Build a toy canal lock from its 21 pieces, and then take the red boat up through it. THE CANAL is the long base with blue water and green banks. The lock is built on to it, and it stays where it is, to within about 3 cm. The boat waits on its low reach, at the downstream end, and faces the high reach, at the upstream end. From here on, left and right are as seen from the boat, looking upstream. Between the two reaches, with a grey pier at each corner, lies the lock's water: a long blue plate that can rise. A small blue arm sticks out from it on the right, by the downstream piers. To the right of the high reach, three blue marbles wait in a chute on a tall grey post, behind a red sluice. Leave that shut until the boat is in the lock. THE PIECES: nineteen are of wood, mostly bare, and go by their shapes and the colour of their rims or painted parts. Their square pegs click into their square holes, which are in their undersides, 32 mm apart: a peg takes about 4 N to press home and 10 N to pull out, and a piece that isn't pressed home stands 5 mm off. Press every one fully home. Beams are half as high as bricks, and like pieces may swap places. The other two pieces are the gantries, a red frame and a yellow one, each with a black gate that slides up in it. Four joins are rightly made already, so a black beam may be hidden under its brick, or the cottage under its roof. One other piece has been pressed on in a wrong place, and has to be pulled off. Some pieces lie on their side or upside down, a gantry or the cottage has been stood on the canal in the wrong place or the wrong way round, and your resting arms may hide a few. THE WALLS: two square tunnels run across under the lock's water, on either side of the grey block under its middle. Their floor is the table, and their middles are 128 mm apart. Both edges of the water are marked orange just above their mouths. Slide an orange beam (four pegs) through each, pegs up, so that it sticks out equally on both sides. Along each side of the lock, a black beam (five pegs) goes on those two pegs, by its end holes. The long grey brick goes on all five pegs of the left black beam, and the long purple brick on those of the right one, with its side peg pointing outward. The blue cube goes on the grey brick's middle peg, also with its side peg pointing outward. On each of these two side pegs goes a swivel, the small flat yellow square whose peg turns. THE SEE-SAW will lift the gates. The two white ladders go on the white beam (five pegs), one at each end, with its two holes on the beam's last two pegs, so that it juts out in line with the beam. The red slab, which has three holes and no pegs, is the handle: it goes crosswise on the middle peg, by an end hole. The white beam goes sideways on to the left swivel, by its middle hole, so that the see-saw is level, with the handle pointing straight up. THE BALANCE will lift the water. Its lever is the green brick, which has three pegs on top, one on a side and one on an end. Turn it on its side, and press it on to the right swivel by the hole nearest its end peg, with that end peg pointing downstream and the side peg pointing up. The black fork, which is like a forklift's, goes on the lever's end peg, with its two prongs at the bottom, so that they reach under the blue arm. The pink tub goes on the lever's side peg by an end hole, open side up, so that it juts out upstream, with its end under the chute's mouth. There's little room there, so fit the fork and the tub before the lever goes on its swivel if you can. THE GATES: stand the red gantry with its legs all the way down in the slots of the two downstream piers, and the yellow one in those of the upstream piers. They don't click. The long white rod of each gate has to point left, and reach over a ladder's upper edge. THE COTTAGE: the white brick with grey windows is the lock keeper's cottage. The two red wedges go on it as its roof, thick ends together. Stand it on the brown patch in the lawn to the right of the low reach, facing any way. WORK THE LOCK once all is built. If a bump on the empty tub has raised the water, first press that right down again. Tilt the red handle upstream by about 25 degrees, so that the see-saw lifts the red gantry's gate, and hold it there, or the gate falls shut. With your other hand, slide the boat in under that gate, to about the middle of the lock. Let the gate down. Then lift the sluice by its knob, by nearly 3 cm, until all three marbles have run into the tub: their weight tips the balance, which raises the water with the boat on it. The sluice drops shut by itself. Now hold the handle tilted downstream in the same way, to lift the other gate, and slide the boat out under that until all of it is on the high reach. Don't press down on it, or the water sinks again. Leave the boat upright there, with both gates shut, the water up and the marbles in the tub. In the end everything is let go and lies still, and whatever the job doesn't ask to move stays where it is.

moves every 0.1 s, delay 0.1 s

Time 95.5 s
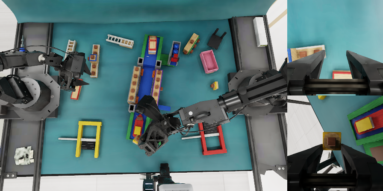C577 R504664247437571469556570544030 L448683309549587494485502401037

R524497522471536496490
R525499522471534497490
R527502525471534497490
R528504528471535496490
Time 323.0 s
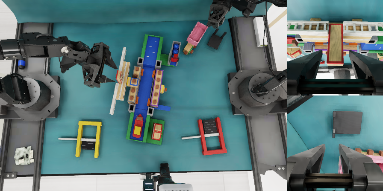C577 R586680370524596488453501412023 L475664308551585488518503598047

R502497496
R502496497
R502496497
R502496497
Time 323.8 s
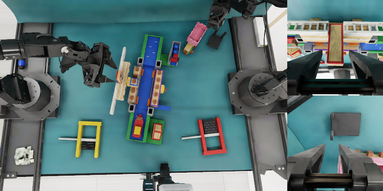C577 R586680369523596487451501413023 L475664308551585488518503598047

R500498500
hold
hold
hold
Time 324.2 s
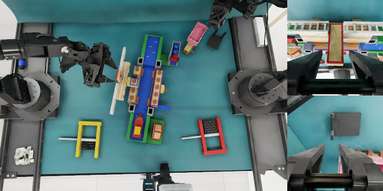C577 R587680369523596488451501413023 L475664308551585488518503598047

hold
R503509499
R505517497
R507523497
R507527497
R507526497
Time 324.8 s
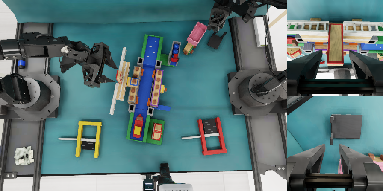C577 R588685369522597489451501413023 L475664308551585488518503598047

R506522498
R504515498
R503510498
R502507498
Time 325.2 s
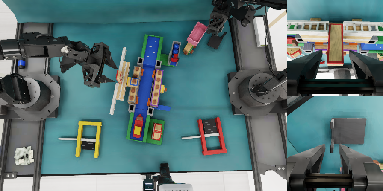C577 R589689368522597489451501413023 L475664308551585488518503598047

R502506499
R502506499
R502506499
R501505499
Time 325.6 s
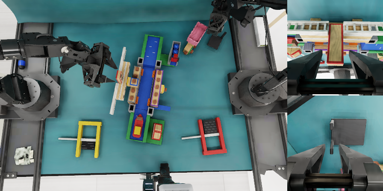C577 R589690368523597488451501413023 L475664308551585488518503598047

R501503500
hold
hold
R500500500500499500477
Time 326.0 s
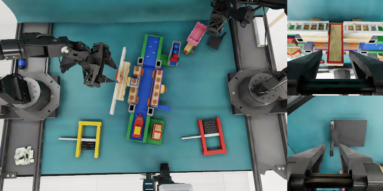C577 R589691368523597488451501413023 L475664308551585488518503598047

R500500500500499500477
R500500500500500500490
hold
hold
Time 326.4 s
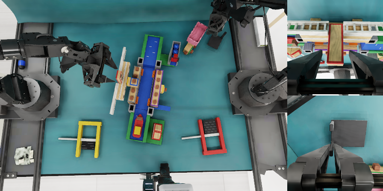C577 R589691368523597488451501413004 L475664308551585488518503598047

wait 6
R500489500 L500486500
R501478500 L500472500
R496461506501493502497 L489473498
R489448513503486505497 L477483497
R483440519505473507497 L469501497
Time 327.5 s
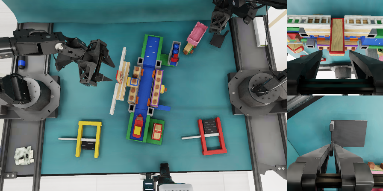C577 R589680369524597489462499408004 L471656307551585488518503598047

R480437521505463509497 L464517495499499500500
R467443516506456508498 L469521495
R457451511506455507498 L476518495
R440464501506454506497 L486512497
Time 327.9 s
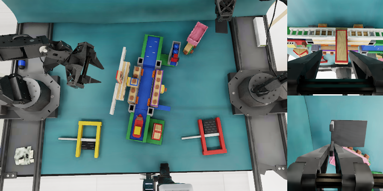C577 R580665373518598502507500400004 L462661306552585488518503598047

R431471495505454506497 L493507499
R425477486505454505497 L497504500
R423481482504454505497 L498504500
R424485474504455504497 L498504499
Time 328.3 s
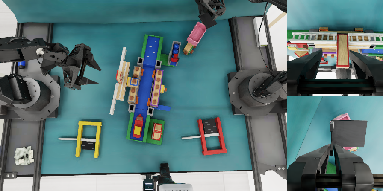C577 R553657367508599514565506424004 L460662305552585488518503598047

R426484470504456504497 L498504499
R428485464505457504497 L499503499
R430485460505457504497
R434484455505458504497
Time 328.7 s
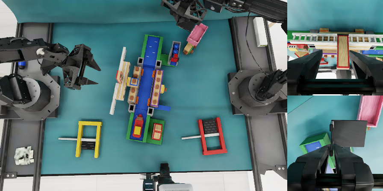C577 R532655356498598519592509463004 L460662305552585488517503598047

R437484452505459504497
R440485447506459504497
R442485443506460505497
R447485440506461505497
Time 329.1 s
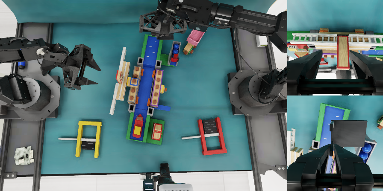C577 R511652334485597520598511519004 L460663305551585488517503598047

R450486437506461505497
R455486435506462505497
R458486432506463505497
R462486429506463506497
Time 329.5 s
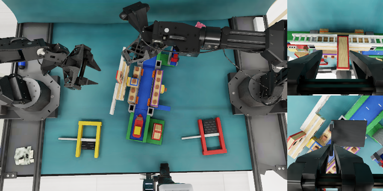C577 R497651311475595517578510561004 L460663305551585488517503598047

R465486427506463506497
R470486425506464506497
R474487424506465506497
R478489423506465507497
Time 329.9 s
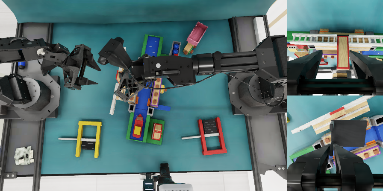C577 R490650289468594512549506587004 L460663305551585488517503598047

R480491422506466507497
R481505427506469507497
R481519434507472505497
R482531447506478504497
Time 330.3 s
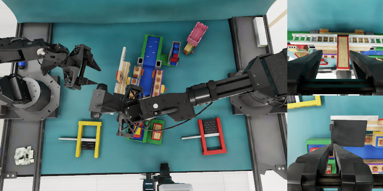C577 R485658262462592506509497600004 L460663305551585488517503598047

R484537458505483503497
R487534470503488502497
R490529476502491501497
R491528482501495499497
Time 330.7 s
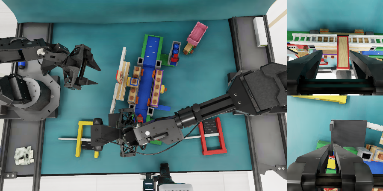C577 R483675253465593506495492600004 L460663305551585488517503598047

R491529487499497496497
R491521497497500495497
R492512506494502494497
R492496516492505497497
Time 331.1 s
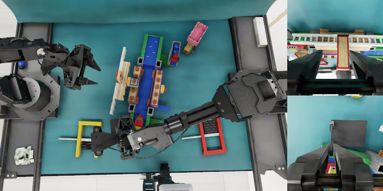C577 R483687252475597503494495600004 L460663305551585488517503598047

R492486524492508500497
R492489517494506502497
R494497507496503503497
R494494499498500504497
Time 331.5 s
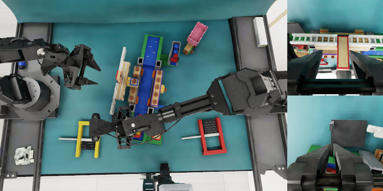C577 R482689258477597501500499600004 L460663305551585488517503598047

R495491494498499504497
R496489495498499503497
R496489496499499503497
R496489496499499503497
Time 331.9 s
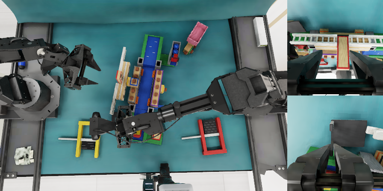C577 R482689258476597500500500600004 L460663305551585488517503598047

R496489496499499503497
R496489496499500503497
R497490496
R497490497
R497490498
R497491499
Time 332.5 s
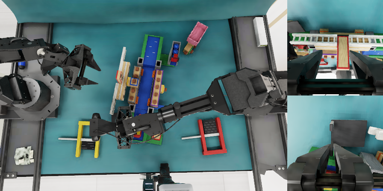C577 R482689257476597500500500600004 L460663305551585488517503598047

R498493500
R498495499
R499497499
R500499500
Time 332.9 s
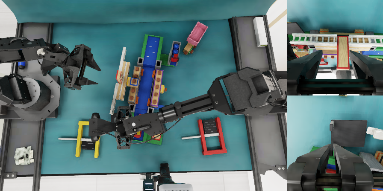C577 R481687257474597500500500600004 L460663305551585488517503598047

hold
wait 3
R499505500
R499510501499499500497
R500513500
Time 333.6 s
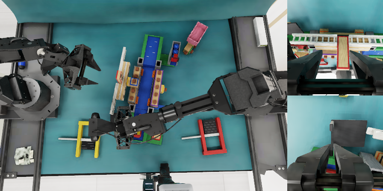C577 R480686257473596499500501600004 L460663305551585488517503598047

R502516501
R504516503
R504515503
R504514503
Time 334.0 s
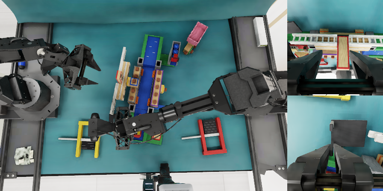C577 R480687256471596498500502600004 L460663305551585488517503598047

R504514504
R504514504501499497497
R504514504501499497497
R505513503
R503511503
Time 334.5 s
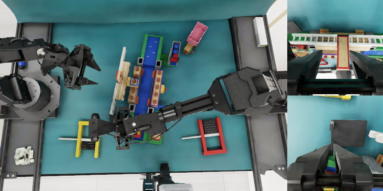C577 R480689256473596498499502600004 L460663305551585488517503598047

R501508501
R501504501
R500502501
hold
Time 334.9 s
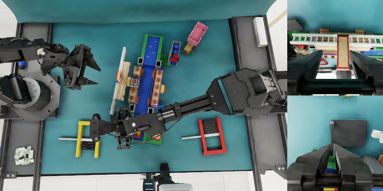C577 R481690256474596498498501600004 L460663305551585488517503598047

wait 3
R500500500500500500520
R500500500500500500520
R501494500500500500514
R503489500
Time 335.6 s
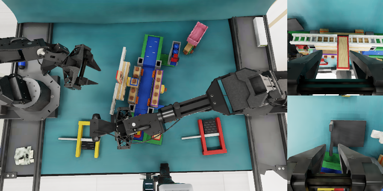C577 R481690257474597498499501600022 L460663305551585488517503598047

R505480500
R506470500
R505464499
R504463498
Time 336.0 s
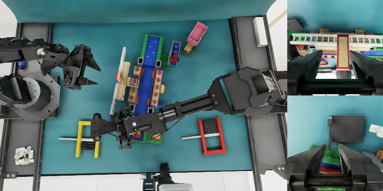C577 R483686257476597499499501600022 L460663305551585488517503598047

R503472498
R501479498
R501485497
R500486497
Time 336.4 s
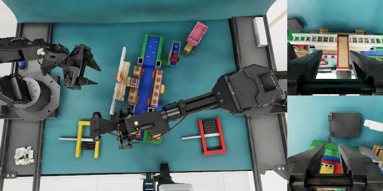C577 R484683257476597499499501600022 L460663305551585488517503598047

R499486497
R499486497
R500488497
R500492498
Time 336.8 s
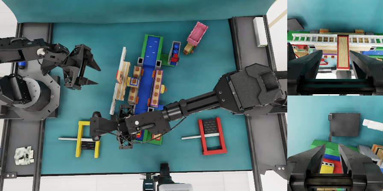C577 R484681257474597499499501600022 L460663305551585488517503598047

R500497499
hold
hold
R504488502500501499500
R508476504
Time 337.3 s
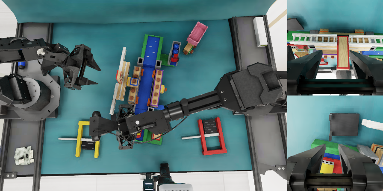C577 R485678258475597499499501600022 L460663305551585488517503598047

R515460506 L504496495501506501500
R522452508 L506492489503513503500
R531445510 L512492479506523506500
R537442511 L517492472508529507500
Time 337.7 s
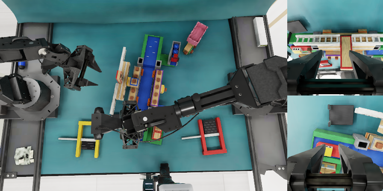C577 R493660260474597499500501600022 L462662301544588483534501594047

R540445512 L521494463510536509509
R540451512 L523495458512540510509
R536462510 L522498453514543511506
R532470509 L521500452515544511500
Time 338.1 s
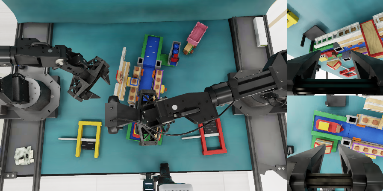C577 R506641264473596498500502600022 L469661287522595480574497567054

R525481507 L518509450516544510500
R519488506 L517518449516543509500
R510498503 L513529451515539508500
R504504501 L509535454513536506500
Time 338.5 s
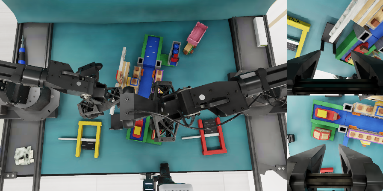C577 R512635265473596498500502600022 L474668271504599490596499527055

R500507500 L506536470509525503500
R499508500 L505534482505515501500
R499508500 L505527494502506499500
R499507500 L502522498501503499500
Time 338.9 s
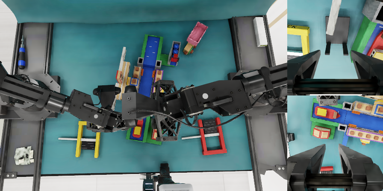C577 R513635265473596498500502600022 L476682263499600497600501505055

R499506500 L499512500
R499506500 L498504500
R499506500 L498499500
R499504500 L498498500
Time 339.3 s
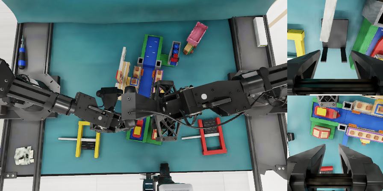C577 R513636265474597499500501600022 L476685263499600497600501505055

L498498500
L498498500
L498498500
L499498500
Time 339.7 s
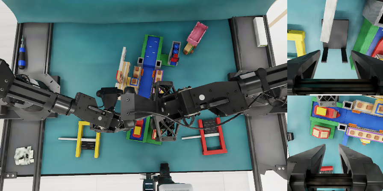C577 R513637265475597499500501600022 L476685263499600498600501504055

L500497500
L501497499
L501497499
L501497500
L501498500
hold
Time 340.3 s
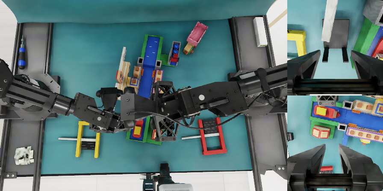C577 R513637265475597499500501600022 L476685263499600498600501504055

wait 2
L500510500
L500520499
L499525500
L498528501
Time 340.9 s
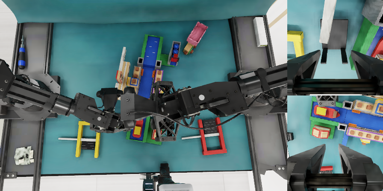C577 R513637265475597499500501600022 L476689262501600497600499504055

L497521501
L497513501
L497509501
L497507501
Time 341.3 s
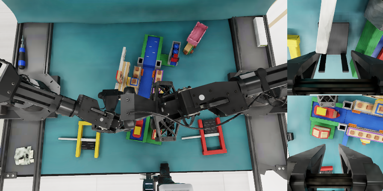C577 R513637265475597499500501600022 L477691262501600497600499504055

L497507501
L497507501
L497506501
L498503500
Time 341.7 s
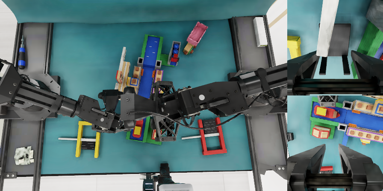C577 R513637265475597499500501600022 L476693263500600498600501504055

hold
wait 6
L500503501
L501506500
L501508500
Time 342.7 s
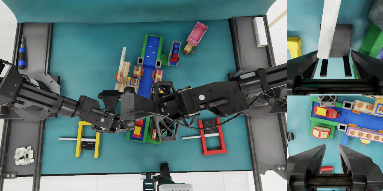C577 R513637265475597499500501600022 L476694262499600498600501504055

L501507500
L500505501
L499502501
hold
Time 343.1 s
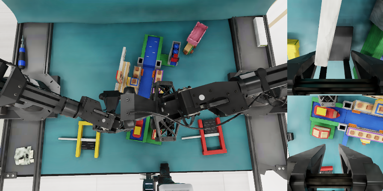C577 R513637265475597499500501600022 L476696263499600498600501504055

hold
hold
L501500500500500500481
L501500500500500500481
L501499500500500500486
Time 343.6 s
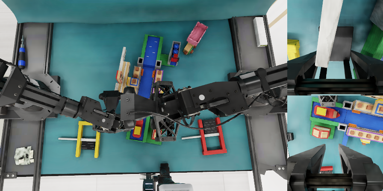C577 R513637265475597499500501600022 L476696263499600498600501504051

L500500501500500500486
L501500500500500500486
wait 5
R499503512500508499500
R498506524500515498500
R499511542500524498500
R501516556500530497500
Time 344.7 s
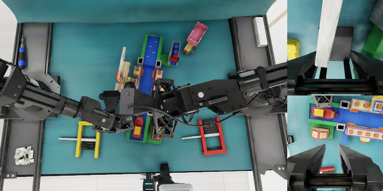C577 R512639273476597502519502598022 L476696263499600498600501504051

R507518568500536497540
R512517575500541497540
R519514577500543498526
R524511577501544499507
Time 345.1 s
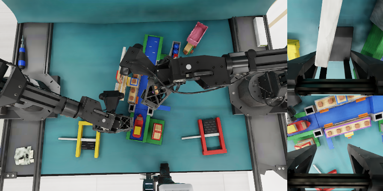C577 R514645298484598512564501577061 L476696263499600498600501504051

R531509574501545500500
R536507573502545500500
R543504569502545500500
R548501567503545500500
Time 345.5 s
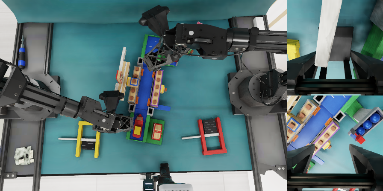C577 R524648321492598519593500537062 L476696263499600498600501504051

R554501562503546499500
R558501558503547499500
R559515551503544499500
R557528545504541499500
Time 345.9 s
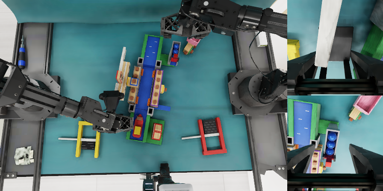C577 R541650342504597522598500481062 L476696263499600498600501504051

R548543533504532499500
R540552522503525499500
R531550513502516499500
R525546508501511498500
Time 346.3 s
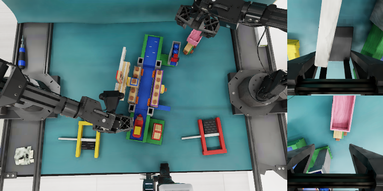C577 R554664352511597523586503449062 L476696263499600498600501504051

R519539506499506498500
R514533505499503497500
R510521502499502497500
R508513499
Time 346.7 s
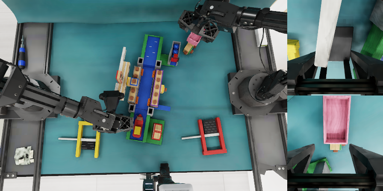C577 R558674355512597523583503445062 L476696263499600498600501503051

R507508499
R507507499
R507507499
R505505500
